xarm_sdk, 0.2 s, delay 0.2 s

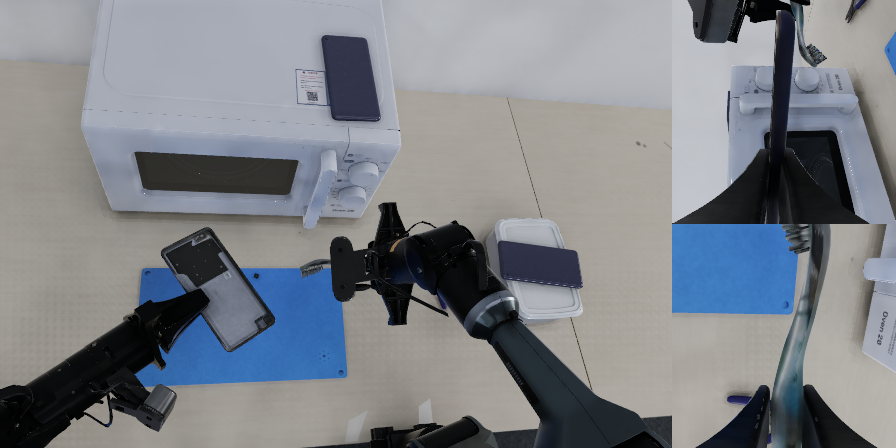R 258 -241 160, 29 2 -96, 96 4 29, 16. L 192 10 215, 60 -79 -13, -7 12 -99, 6. Camera -5 -10 867, 41 -22 -88, -8 -98 21
right.set_servo_cartesian([257.8, -240.6, 160.3, 163.4, -0.6, 92.9])
right.set_gripper_position(137)
left.set_servo_cartesian([191.8, 10.1, 215.4, -97.6, 1.0, -142.9])
left.set_gripper_position(49)

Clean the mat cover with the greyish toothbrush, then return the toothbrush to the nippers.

right.set_servo_cartesian([229.7, -173.1, 237.2, 149.7, -6.0, 96.9])
right.set_gripper_position(0)
left.set_servo_cartesian([191.8, 10.1, 215.4, -97.5, 1.0, -142.9])
left.set_gripper_position(0)
